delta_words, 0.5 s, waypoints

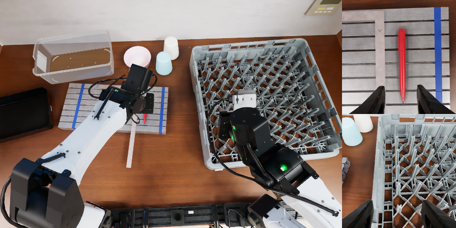R 173 555 229, -4 60 80, 100 -1 5, 47. L -103 659 302, 1 91 42, 100 2 -6, 32. Camera 795, 0 93 37, 100 0 0

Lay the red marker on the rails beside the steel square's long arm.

R right 0 tipaway 0 open 1 L right 2 up 24 away 6 tipaway 3 ccw 1 tipright 1 open 1
